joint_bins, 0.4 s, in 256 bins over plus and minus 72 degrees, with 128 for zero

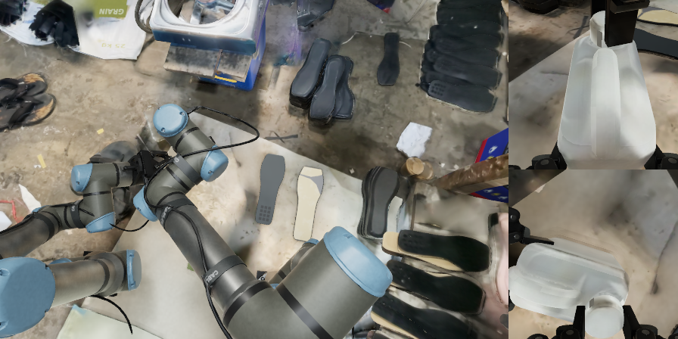R joints -39 -93 -112 -67 91 12, 400 -22 171, 0 0 -100, 62 -78 0, 36. L joints -76 -89 -154 -16 42 76, 375 57 99, 29 -71 -64, -92 -38 0, 64. Camera 162 -265 1111, 23 7 -97, 11 -99 -4

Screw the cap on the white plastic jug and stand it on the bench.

128 128 128 128 128 129 0 128 128 128 128 128 128 90
